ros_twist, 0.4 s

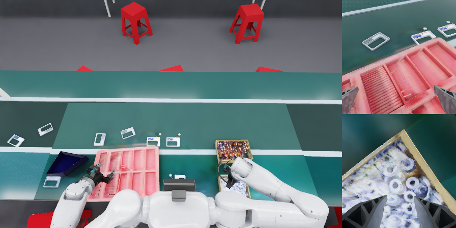R 208 -321 86, 0 -2 -100, 81 -59 1, 29. L 248 399 177, 74 -31 -60, -39 -92 -1, 83. Camera -97 19 1319, 53 2 -85, 2 -100 -1

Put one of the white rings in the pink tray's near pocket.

right_twist: {linear: {x: 0.001, y: 0.050, z: -0.064}, angular: {x: 0.01, y: 0.00, z: 1.03}}
right_gripper: {position: 0.028}
left_twist: {linear: {x: 0.000, y: 0.000, z: 0.000}, angular: {x: 0.00, y: 0.00, z: 0.00}}
left_gripper: {position: 0.083}
